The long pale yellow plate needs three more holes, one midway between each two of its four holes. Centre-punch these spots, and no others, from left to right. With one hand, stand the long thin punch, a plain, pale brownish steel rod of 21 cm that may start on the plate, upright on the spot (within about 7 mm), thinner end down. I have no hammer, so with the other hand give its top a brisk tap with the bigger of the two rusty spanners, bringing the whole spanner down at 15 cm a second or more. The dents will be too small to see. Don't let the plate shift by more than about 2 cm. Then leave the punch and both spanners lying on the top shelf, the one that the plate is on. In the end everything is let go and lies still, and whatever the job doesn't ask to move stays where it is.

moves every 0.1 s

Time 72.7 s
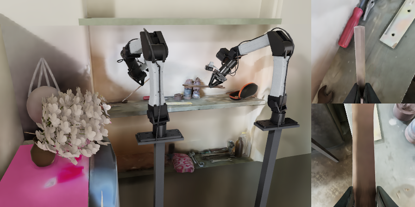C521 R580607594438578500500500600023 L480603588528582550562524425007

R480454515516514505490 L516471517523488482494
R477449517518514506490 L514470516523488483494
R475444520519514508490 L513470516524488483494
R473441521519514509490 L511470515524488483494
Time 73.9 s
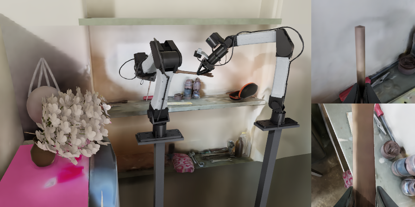C521 R559585586437574524517483597023 L495589589526525593595512470007

R472455523515518509490 L502466500529484487494
R473458523515518508490 L502468497530483487494
R473458523515518508490 L501471494530482487494
R473456524515518509490 L504475499525484491494
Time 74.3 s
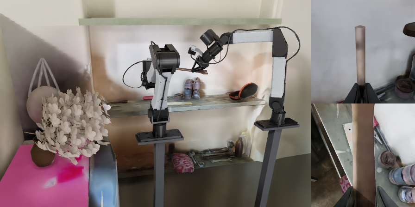C521 R551581584439573531522479595023 L500588588518505598598503482007

R473454524515519510490 L506480505520486494494
R476456523515519509490 L509485510514489497494
R480459522515519508490 L507492509510490499494
R486463522514517507490 L503496507507491500494
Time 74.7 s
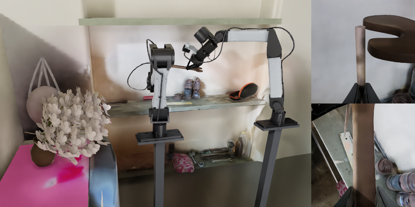C521 R544577583442572538528474593023 L505588591511499599599500489007

R486463521513514509490 L502496506507493500494
R483461519512512511490 L504495504506496501494
R480458518512510513490 L506493504507498501494
R477456516512508514490 L507492503507499502494
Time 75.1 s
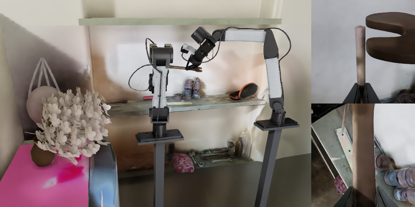C521 R543578584447575540530472591023 L505591593505500600600499495007

R476456516513507515490 L510491503507501502494
R475455515513507516490 L512491503506502502494
R473453514513506518490 L514491503506503502494
R471452513513505518490 L516491504506504502494
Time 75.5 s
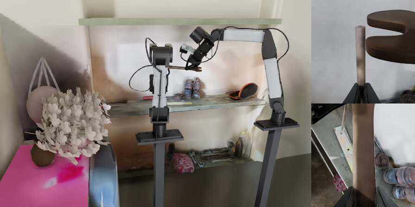C521 R543578584450576541531471591023 L505592593501500600600499499007

R472452513513505519490 L516491503506505502494
R472452513513505519490 L515490502506505503494
R472453513512504520490 L516489501507506503494
R472453513512504520490 L516489501507506503494
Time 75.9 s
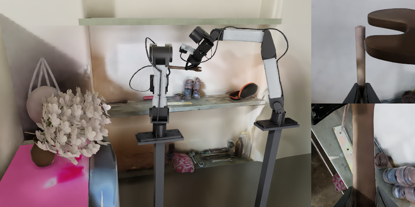C521 R543578584450576542531470590023 L505592594500500600600498500007

R472453513512504520490 L516489501507507503494
R472453513512504520490 L516489501506507503494
R473454514512504520490 L515489500506507503494
R473458514511503520490 L515491499505507503494
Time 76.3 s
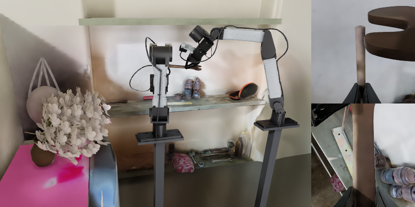C521 R543576583451575544532468589023 L505591594499498600600498501007

R474460514510503519490 L515494499504507503494
R474461514510503519490 L515494499504507503494
R474461514510503519490 L515494499504507503494
R474462514510503519490 L515494499503507503494
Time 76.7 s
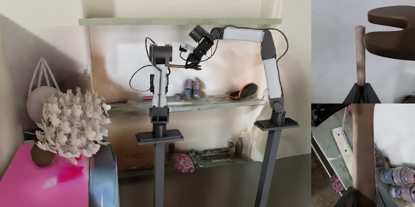C521 R542576583451575544532468589023 L505591594499497600600498501007

R474462514509503519490 L515494499503507503494
R485456510509503519490 L515495498503507503494
R497450505509503519490 L515495498503507503494
R506446501509503519490 L515495498503507503494
R514442498509503519490 L514495498503507503494
R508441501509503519490 L510495499503505503494
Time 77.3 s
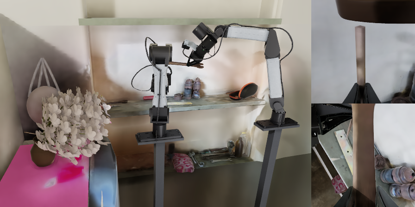C521 R545570580446572544531469590023 L511591594509497600600500491007

R504447507509504516490 L497495499503499501494
R496464516508506512490 L489496500502495500494
R489474521507506509490 L487498500501494499494
R484482523507506508490 L488500500500494499494
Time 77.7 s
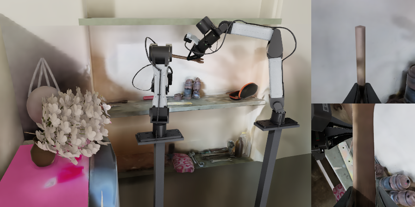C521 R544563579441567544532470590023 L513589594512495599599502488007

R482492524506506506490 L490501500500495499494
R485498524506507505490 L493502500500496499494
R487495523506507506490 L495502500
R489488523507507508490 L497503500
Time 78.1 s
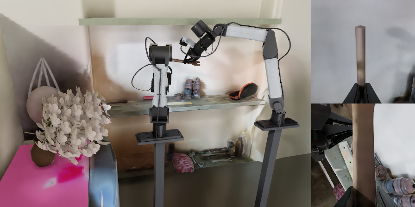C521 R540568580442569543531470590023 L511589594508494599600502492007

R490483523507507509490 L499503499
R490482523507507510490 L500503499
R489484523507507509490 L501503499
R490486523507507509490
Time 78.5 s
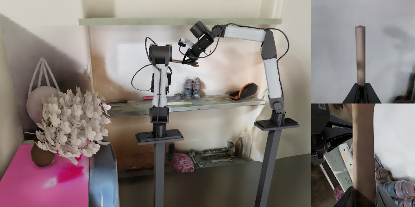C521 R538569581442569543531470590023 L510589594507494600600502493007

R491486523507507509490
R493484522507507509490
R495483521507507509490
R496484521507507508490
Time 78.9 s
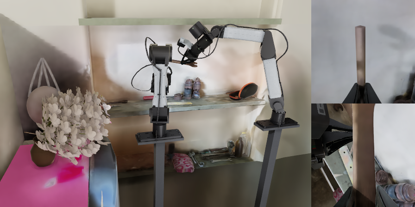C521 R536569581441568544532470590023 L510589594507494600600502493007

R497485521507507507490
R497485520506507507490
R497486520506507507490
R497486518506506506490
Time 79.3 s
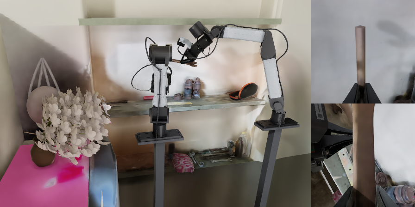C521 R535568582440566545533469589023 L510589594507494600600502493007

R498488516505506506490
R499491513504504504490
R499495508503503503490
R500498503
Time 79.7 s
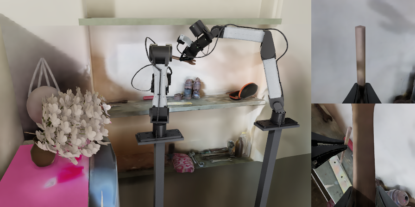C521 R535565586439561551539467586023 L510589594507494600600501493007

hold
R501503497
R501502497
R501500497
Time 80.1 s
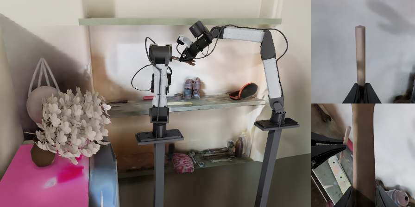C521 R535566586440561551539467586023 L510589594507494600600501493007

R501498498
R501498499
R501498499
R501498499
R501498499
R501498499
R501498499
R501498499
R501498499
R501498499
R501498499 L501502500499500500494
R501498499 L503505500
R501498498 L503506500498500500494
R501498499 L503508500497500500494
R501498499 L504507500
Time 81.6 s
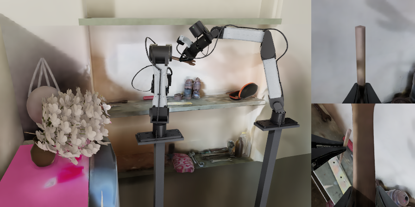C521 R535566586440561551539467586023 L511591594507496600600501493007

L503508500497499500494
L503510501496499500494
L501509501497499500494
L501510502496499500494
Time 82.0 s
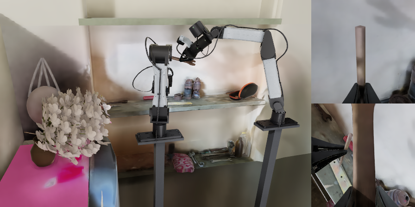C521 R535566586440562551538467586023 L512593594507498600600501493007

L500511503496499501494
R500498499 L500510503496499501494
R500498500 L500510503496499501494
R500498500 L500509504497499500494
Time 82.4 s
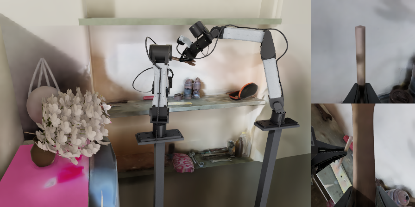C521 R535566586440562550538467586023 L512596594507501600600501493007

R501498500 L500509503496499501494
R500498500 L500510503495500501494
L500508502496500501494
L500511502494500501494
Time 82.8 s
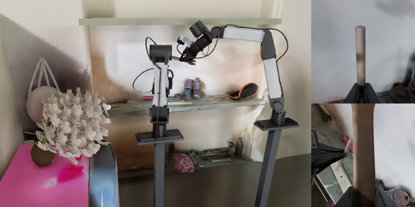C521 R535566586440562551538467586023 L512597595507502600600501493007

L500514502493500501494
L500515502492500501494
L500500500500500500494
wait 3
R504513499498500494490 L500509502496500500494
R509525497496500489490 L500517504492500501494
R509540497493500481490 L500517504492500501494
R507551498491500475490 L500517504492500501494
R503561499489500471490 L501517504492500501494
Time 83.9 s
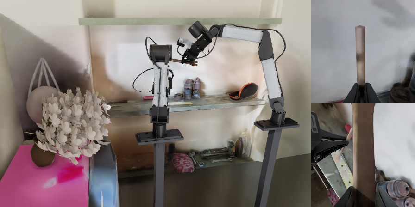C521 R537569585447570548535466587023 L512597595507502600600501493007

R503574499488500468490 L501517503493500501494
R507551497492500480490 L500516502493500501494
R510521496498500494490 L500516500493500501494
R512491496502500507490 L501501494499500500494
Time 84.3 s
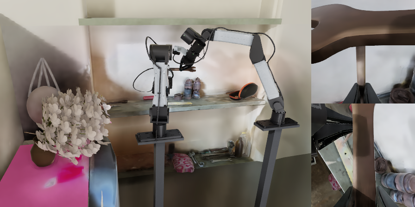C521 R536580585456578544530467589023 L512597596507502600600501493007

R514476497505500513490 L503487489505501500494
R511467499507501518490 L514484488507504499494
R507462501509501522490 L526483490509507499494
R509473502507501517490 L533484495510509499494
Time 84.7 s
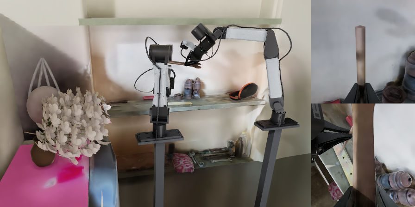C521 R543570583445568548535467587023 L517597594511502599599502488007

R511486503504502510490 L531485497510508499494
R511496504502502504490 L524486499510507499494
R508504505 L517486499509505499494
R509509504500502499490 L511488500507503499494
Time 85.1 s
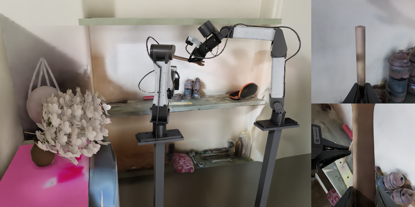C521 R547566583441563550539467586023 L524597594518498598598502482007

R509508503 L508489501506502499494
R509507502500502499490 L506490501505502499494
R509505502 L505491501504502499494
R508505502 L505492501504502499494
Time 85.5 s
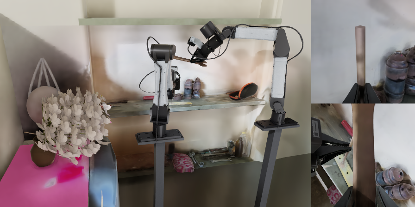C521 R550567583442564550539467586023 L526597595519497598598502481007

R509506503500502499490 L506492501504502499494
R508507503 L506493501503502499494
R506507503 L505493500503502499494
R504507503 L504493500503501499494
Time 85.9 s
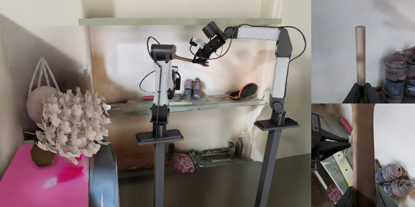C521 R552567582442564551539467586023 L526597595520497598598502481007

R501506503 L504493499503501499494
R500507504 L504493499503501499494
R500507504 L503493499503501499494
R500507503 L502493500503501499494
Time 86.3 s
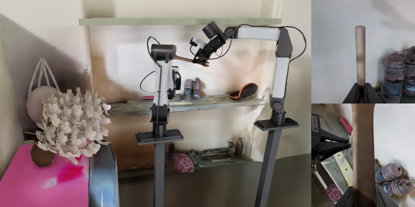C521 R553567582443564551540467586023 L527597595520497598598502480007

R500506503 L501494500503501499494
R499503502 L501494500
R499501502 L501494500
R498500502 L501494499
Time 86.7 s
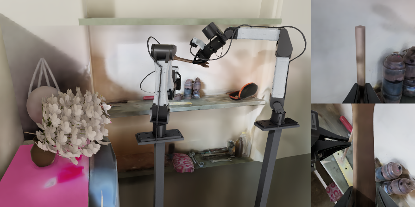C521 R553568583443565551540467586023 L527597595520496598598502480007

R499501502 L501494499
R500501501 L500494500
R500502501 L500494500
R500502501 L499494500
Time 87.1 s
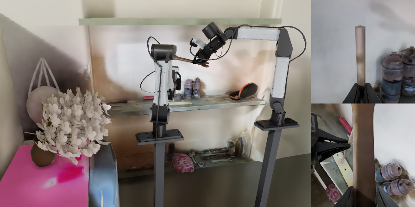C521 R553568583443564551540467586023 L527597595521496598598502479007

R500502501 L499494500
R500502500 L499495500
R500502500 L499495500
R499502500 L499495500
R499502500 L499496500
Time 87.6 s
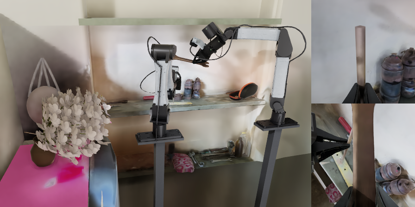C521 R553568583443564552540467585023 L528596595521495598598502479007

L500497500
L500498500
R499502500
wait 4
R492499500500499499490 L497495498501499500494
